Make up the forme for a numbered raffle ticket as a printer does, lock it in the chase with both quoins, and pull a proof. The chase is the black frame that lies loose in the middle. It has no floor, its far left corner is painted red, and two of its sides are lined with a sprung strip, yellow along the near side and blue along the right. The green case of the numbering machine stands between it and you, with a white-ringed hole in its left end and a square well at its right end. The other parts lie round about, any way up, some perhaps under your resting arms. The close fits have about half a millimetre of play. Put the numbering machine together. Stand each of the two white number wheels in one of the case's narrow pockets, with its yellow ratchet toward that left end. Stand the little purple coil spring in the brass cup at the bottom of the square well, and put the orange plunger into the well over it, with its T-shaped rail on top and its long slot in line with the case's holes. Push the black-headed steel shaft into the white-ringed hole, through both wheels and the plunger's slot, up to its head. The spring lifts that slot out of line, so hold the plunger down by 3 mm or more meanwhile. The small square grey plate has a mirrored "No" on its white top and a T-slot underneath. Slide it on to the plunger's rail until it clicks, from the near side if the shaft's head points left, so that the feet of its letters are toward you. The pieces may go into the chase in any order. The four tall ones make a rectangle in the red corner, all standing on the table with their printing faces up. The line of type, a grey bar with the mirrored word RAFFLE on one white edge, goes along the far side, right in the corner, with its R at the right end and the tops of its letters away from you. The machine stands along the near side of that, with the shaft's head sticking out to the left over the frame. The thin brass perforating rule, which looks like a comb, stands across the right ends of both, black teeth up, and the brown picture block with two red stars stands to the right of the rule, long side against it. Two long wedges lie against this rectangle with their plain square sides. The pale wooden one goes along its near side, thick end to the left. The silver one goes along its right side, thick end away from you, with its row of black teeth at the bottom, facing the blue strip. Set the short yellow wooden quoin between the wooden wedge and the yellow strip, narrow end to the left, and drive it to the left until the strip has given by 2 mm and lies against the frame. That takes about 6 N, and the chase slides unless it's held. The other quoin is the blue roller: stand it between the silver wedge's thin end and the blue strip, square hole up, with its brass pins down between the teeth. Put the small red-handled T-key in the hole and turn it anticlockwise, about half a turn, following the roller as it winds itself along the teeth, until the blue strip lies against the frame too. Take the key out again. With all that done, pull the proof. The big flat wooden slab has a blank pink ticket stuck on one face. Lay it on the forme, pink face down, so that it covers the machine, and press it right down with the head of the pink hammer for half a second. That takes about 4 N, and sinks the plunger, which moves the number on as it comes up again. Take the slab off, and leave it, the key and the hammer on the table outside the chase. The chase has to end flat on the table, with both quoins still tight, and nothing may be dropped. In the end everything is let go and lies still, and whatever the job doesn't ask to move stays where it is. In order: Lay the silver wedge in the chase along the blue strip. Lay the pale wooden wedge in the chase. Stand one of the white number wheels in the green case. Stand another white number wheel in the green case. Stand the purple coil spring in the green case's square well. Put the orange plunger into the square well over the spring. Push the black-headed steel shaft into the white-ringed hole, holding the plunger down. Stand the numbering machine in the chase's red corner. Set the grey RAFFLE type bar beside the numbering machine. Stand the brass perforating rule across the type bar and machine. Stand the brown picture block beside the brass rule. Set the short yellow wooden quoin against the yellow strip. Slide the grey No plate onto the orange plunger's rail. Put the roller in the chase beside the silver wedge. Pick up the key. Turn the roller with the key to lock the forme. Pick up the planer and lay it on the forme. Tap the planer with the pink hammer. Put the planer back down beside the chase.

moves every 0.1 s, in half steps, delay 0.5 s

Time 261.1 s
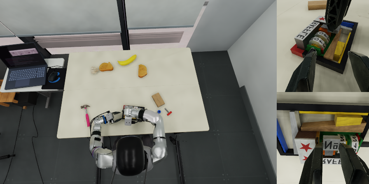C570 R484766304503599513400502510021e524704283 L468764301591527532534499406044e432732246

hold
hold
hold
hold
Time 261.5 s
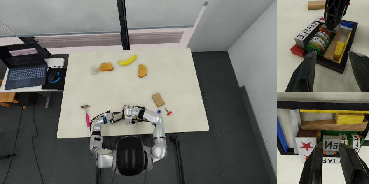C570 R485766305503599514401502510021e524704283 L468764301591527532534499406044e432732246

R502500506502500498490
R501500512502502498490
R501500512
R501500514
R503500514500504500490
R501500512
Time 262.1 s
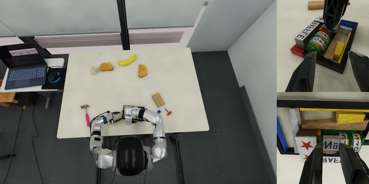C570 R485766305503599514401502510021e524704283 L468764301591527532534499406044e432732246

R501500510
R501500510
R501500510
R503500508
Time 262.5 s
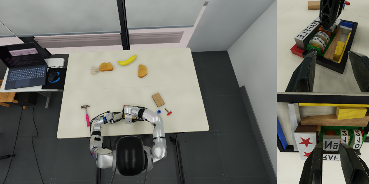C570 R485766308504599515401503511021e523704283 L468764301591527532534499406044e432732246

R502500506
R502500506
R502500506
R502500506
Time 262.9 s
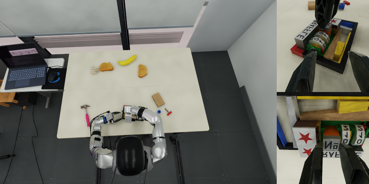C570 R485766309505599515401503512021e522704283 L468764301591527532534499406044e432732246

R504500506
R504500504
R502500504
R502500504
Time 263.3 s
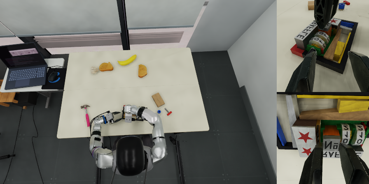C570 R485766309505599514401503511021e522704283 L468764301591527532534499406044e432732246

R502500504
R502500504
R502500504
R502500502
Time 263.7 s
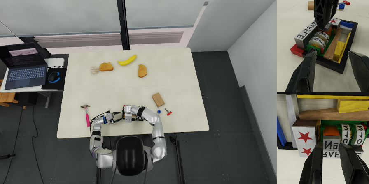C570 R485766309505599514401503511021e521704283 L468764301591527532534499406044e432732246

hold
hold
R502500498500498500514
R502500498500498500506
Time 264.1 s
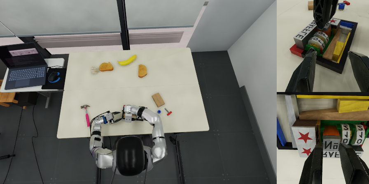C570 R485766310504599514401502512021e522704283 L468764301591527532534499406044e432732246

R500484498
R494470494
R505460492498508506500
R513458489495518512500
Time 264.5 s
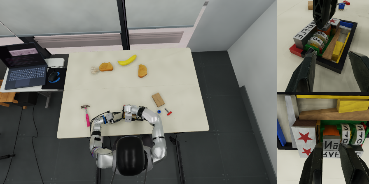C570 R485766310504599514401502513024e522704283 L468764301591527532534499406044e432732246

R521472485493528518525
R521486483493532520525
R523498482490536521515
R523500484492538522500
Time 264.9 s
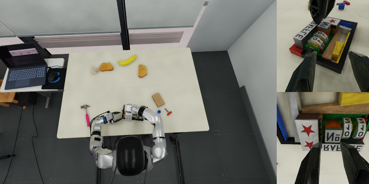C570 R487762311504599516401502514027e525702284 L468764301591527532534499406044e432732246

R523500486492538524500
R523500488494538524500
R525498490494538524500
R523498488494538524500
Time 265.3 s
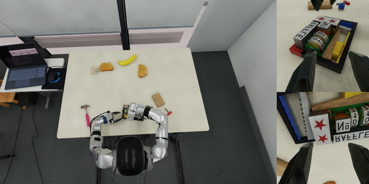C570 R493759310499599513406494534052e534701283 L468764301591527532534499406044e432732246

R525498490494538524500
R523498490494538524500
R525496492494538524500
R525496494496538524500
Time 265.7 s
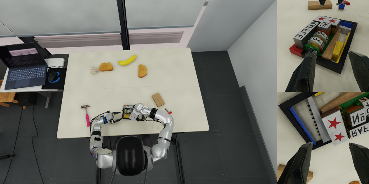C570 R500760309491599511419486557052e543703280 L468764301591527532534499406044e432732246

R525496494496538524500
R525496494496538524500
R525496494496538524500
R526496494496538524500
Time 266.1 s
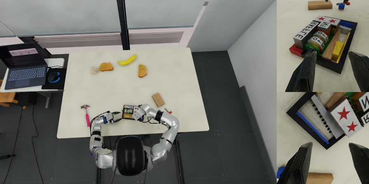C570 R506760308482598512438480576052e551704276 L468764301591527532534499406044e432732246

R525494494496538524500
R526494496496538524500
R526494498496538524500
R524494498496538524500
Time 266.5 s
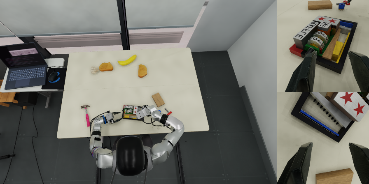C570 R513761307474595515461476589052e557705271 L468764301591527532534499406044e432732246

R526492498498540524500
R528494498498540524500e523510462
R528492498498538524500e521508461
R530490504498538522500
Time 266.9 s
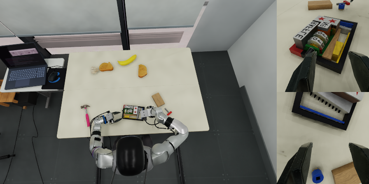C570 R519761306467592520487475596052e563706265 L468764301591527532534499406044e432732246

R532488504498540522500
R532492500498540522500
R534494500498540522500
R534492502498540522500
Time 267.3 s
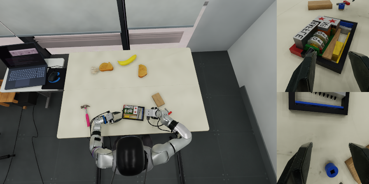C570 R525762305462589526514478597052e567707258 L468764301591527532534499406044e432732246

R532490504498540522500
R534492502498540522500
R536492503498540522500
R536492503500540522500
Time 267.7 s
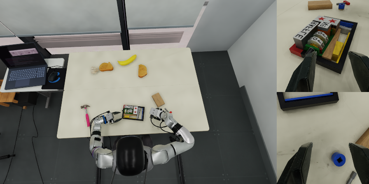C570 R532762304460585533540483590052e569707253 L468764301591527532534499406044e432732246

R534494504501538520500
R528496504501532518500
R524496504501526514500
R514496503501516510500
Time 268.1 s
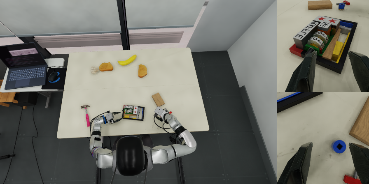C570 R538762304460582541562492578052e571706248 L468764301591527532534499406044e432732246

R506502502502510506500
R502508500502506504500
R502514498
R504518496500502502500
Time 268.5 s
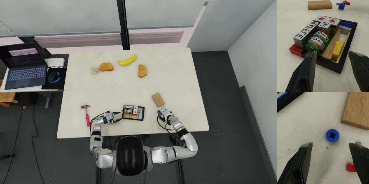C570 R544762304461578549577499563052e572706244 L468764301591527532534499406044e432732246

R502518494498502502500
R502510496
hold
hold
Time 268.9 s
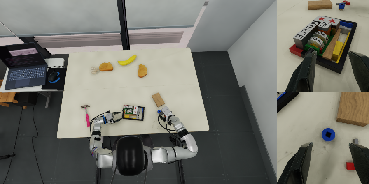C570 R544763305461577551580501559052e572707243 L468764301591527532534499406044e432732246

hold
hold
hold
hold
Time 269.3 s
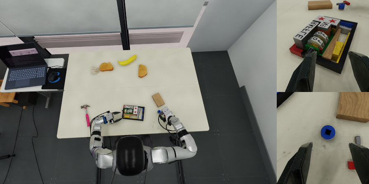C570 R545765305462577551582502558052e571708243 L468764301591527532534499406044e432732246

hold
hold
hold
R496506504496490496500
R493512510493478491500
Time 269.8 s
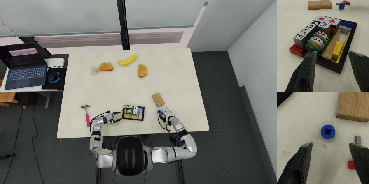C570 R545765305462577551581502558052e571708243 L468764301591527532534499406044e432732246

R493520512487470487500
R495530508483466483500
R498532506483466483500
R500532504483468483500
R504526498487478487500
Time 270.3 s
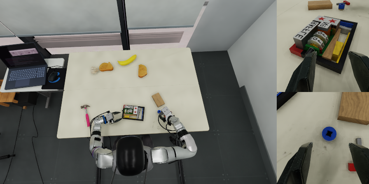C570 R543765306459577549577501563052e571709245 L468764301591527532534499406044e432732246

R502520500493488491500
R500516500496494496500
R498512506
R497512508
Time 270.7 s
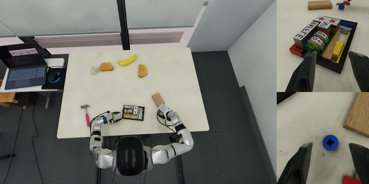C570 R541769309457584533563501578052e568711252 L468764301591527532534499406044e432732246

R495512508
R495510508
R500504506500500498494
R500502506500500498494
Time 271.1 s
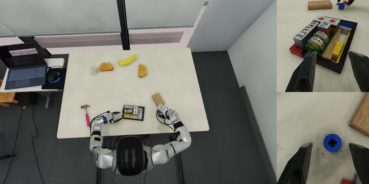C570 R541772308458586528558502581052e566712255 L468764301591527532534499406044e432732246

R500500504
hold
R502498504
R502498504
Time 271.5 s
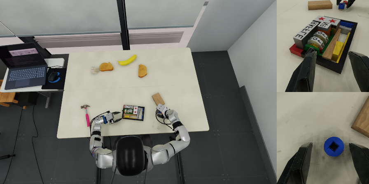C570 R540774309458586527558503582050e565714256 L468764301591527532534499406044e432732246

R502498502500500498468
R502500500500500498468
R500500500500500500481
R500500500500500500490
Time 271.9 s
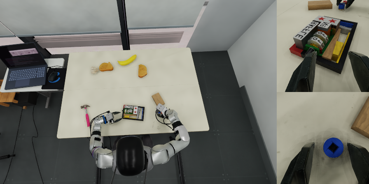C570 R540774309458587527558502582047e565714257 L468764301591527532534499406044e432732246

R500500500500500500490
R500498500500500500490
R500500500
hold
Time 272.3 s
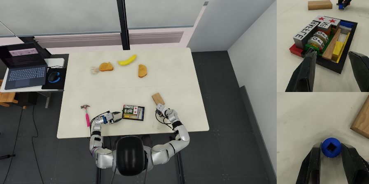C570 R540774309458587527558502582026e565713257 L468764301591527532534499406044e432733245

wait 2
R500484500 L515500491500496504500
R500470500 L529498484498490506500
R478462494500494500490 L552496470495484512500
R451462491500486504490 L569492467493480516500
R451470489500486504490 L560490470495482514500
R441480484500484504490 L558492472495482514500
R431488479498482504490 L558496470495480516500
R423490477498478504490 L560496468493482514500
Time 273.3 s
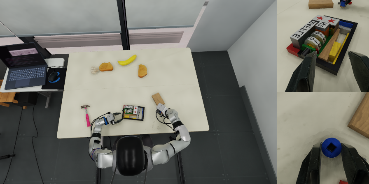C570 R541771309460588527557501582026e566712257 L472764298588530538540498408044e431733240

R420492474498478504490 L550494473495486512500
R418494472498476502490 L538498477495488510500
R422494474498478502490 L530500478497490508500
R427494477498478502490 L519500485498494506500
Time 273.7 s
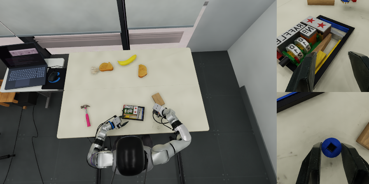C570 R531766307456587522548502588026e565711258 L482763293579539547552498414044e431734231

R433494477498480502490 L511500491
R439496480498480502490 L506502494
R455496485500486500490 L506500494
R465504487500488500490 L506498494
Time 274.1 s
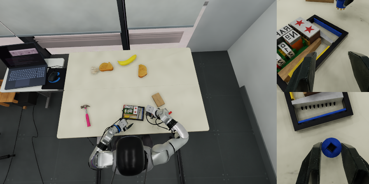C570 R516764303451586515535504593026e562712262 L489763290572545552559499419044e433735227

R471510490500490500490 L504498496
R472510494500492500490 L504500496
R476508496502494500490 L502502496
R484506499
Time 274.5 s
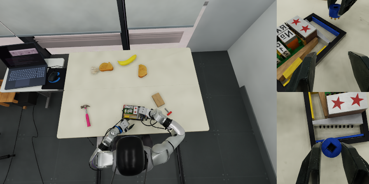C570 R506763300449586508525506597026e558714266 L490763289571547552560499420044e434736227

R492510499
R494512500
R492514499
R492516497
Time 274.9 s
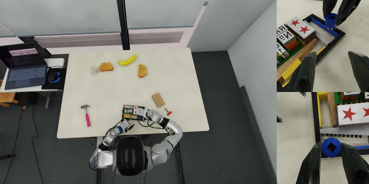C570 R502765298449586505520506598026e556716267 L490763289571547552560500420044e434736227

R494510500
R494504498
R494500498
R494500498
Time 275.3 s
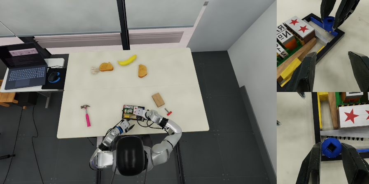C570 R502767298449586506520505598026e555716267 L490763288571547552560500420044e434736226

R492500497
R494500498
R496500498
R496500498
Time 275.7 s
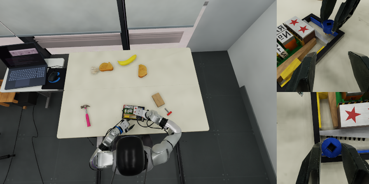C570 R502768298449586506520505598026e555717267 L490763288571547552560500420044e434736226

hold
hold
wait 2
R502500502500500504490
R502502502501502508490
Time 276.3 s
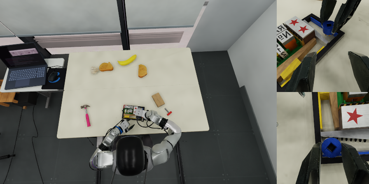C570 R501768298449586506520505598026e555718267 L490763288571547552560500420044e434736226

R504504504501502508490
R506504506
R504508506
R506514504
R504512502
R502514500
R502514498
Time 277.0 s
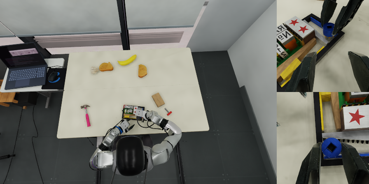C570 R501769298445583506520506598026e555718266 L490763288571547552560500420044e434736226

R502512498
R502506504
R501504510
R503502514
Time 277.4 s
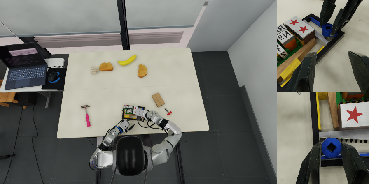C570 R501771298445583507520505598026e555719265 L490763288571547552560500420044e434736226

R501500516
R503500514
R503500514
R503498516
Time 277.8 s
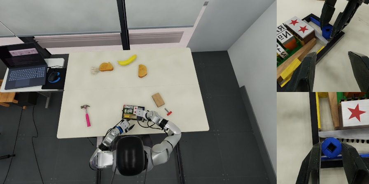C570 R501772299445584507521505598026e555719265 L490763288571547552560500420044e434736226

R505498516
R505498516
R503498516
R501498512
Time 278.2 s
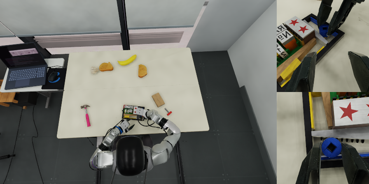C570 R502773301445584507521505598026e554719267 L490763288571547552560500420044e434736226

R501498508
R502498504
R502498504
R500496504
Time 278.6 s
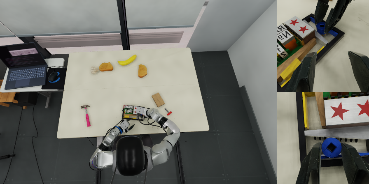C570 R502773304445583507521505598026e553719267 L490763288571547552560500420044e434736226

R500496504
R500496504
R500498504
hold
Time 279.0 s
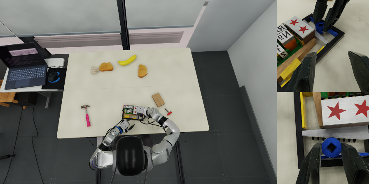C570 R502773304445583506520506598026e553719268 L490763288571547552560500420044e434736226

R500502502
R500504500
R500506500
R500508500
R500510500
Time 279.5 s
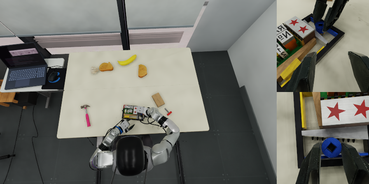C570 R503772304446584506520506598026e553719268 L490763288571547552560500420044e434736226

R500510500
R498508498
R500508498
R498506498
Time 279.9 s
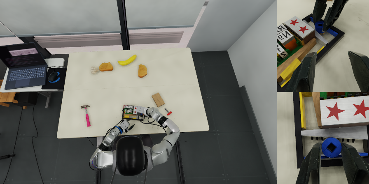C570 R503773305445583506520506598026e552719268 L490763288571547552560500420044e434736226

R498506496
R500506496
R498504496
R498504496
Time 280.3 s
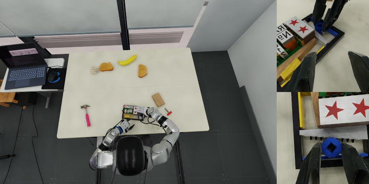C570 R503773305445583506520506598026e552719268 L490763288571547552560500420044e434736226

R500500500
hold
hold
hold
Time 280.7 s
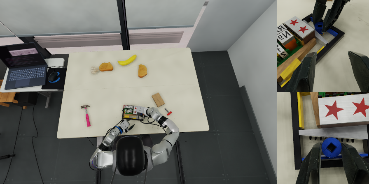C570 R503774305445584507520505598026e552719268 L490763288571547552560500420044e434736226

R500500500500500500514
R500500500500500500506
hold
hold
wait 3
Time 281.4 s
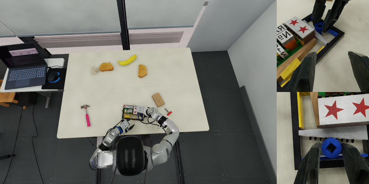C570 R502774305445583507520505598034e552719268 L490763288571547552560500420044e434736226

R502484500
R502470500
R518454497502508504500
R536446497503514508500
R555462492507522513540
R567478495511526515540
